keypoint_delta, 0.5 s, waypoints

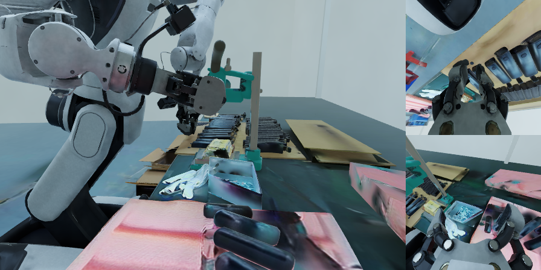R 21 53 487, 92 28 27, 28 1 -96, 120. L -47 225 933, 0 100 1, 71 0 71, 15. Camera 268, 0 25 97, 100 0 0

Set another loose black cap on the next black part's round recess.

L501529495496501497503500503
